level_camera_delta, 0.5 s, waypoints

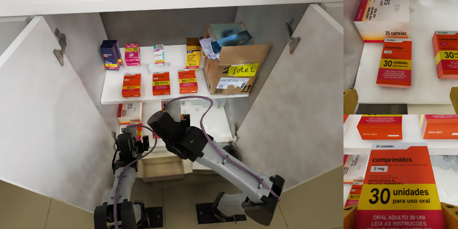R -6 592 393, -6 52 85, 100 -1 8, 72. L -192 814 420, -7 57 82, 100 -1 9, 93. Camera 938, -1 82 57, 100 1 0

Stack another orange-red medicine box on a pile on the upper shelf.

R473462492501502498497 L495534516508501502501
